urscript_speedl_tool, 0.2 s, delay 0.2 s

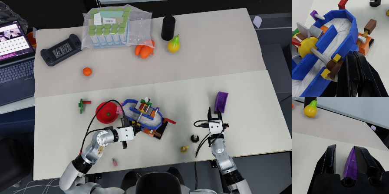R 282 893 284, 2 10 99, 95 -32 2, 24. L -35 897 201, 80 51 33, 19 30 -94, 0. Camera 1021, -1 93 36, 100 1 0

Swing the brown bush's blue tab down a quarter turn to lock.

speedl(in_tool([0.000, 0.000, 0.000, 0.00, 0.00, 0.00]), a=5) # right
rq_move(181) # right
speedl(in_tool([0.003, 0.000, -0.002, 0.00, 0.00, 0.00]), a=5) # left
rq_move(255) # left
